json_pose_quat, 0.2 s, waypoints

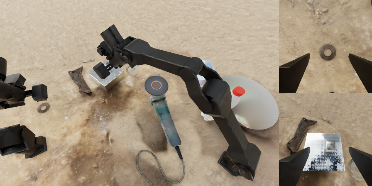R 375 140 117, 42 58 -70, 81 -58 0, 86. L 176 447 66, 22 8 -97, 33 -94 0, 86. Camera -36 -37 559, 51 4 -86, 7 -100 0
{"right": {"position": [0.375, 0.140, 0.117], "rotation": [0.175, -0.819, -0.422, -0.346], "gripper": 0.086}, "left": {"position": [0.176, 0.447, 0.066], "rotation": [0.019, -0.979, -0.168, -0.116], "gripper": 0.086}}

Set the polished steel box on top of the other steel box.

{"right": {"position": [0.375, 0.142, 0.117], "rotation": [0.176, -0.819, -0.421, -0.348]}}
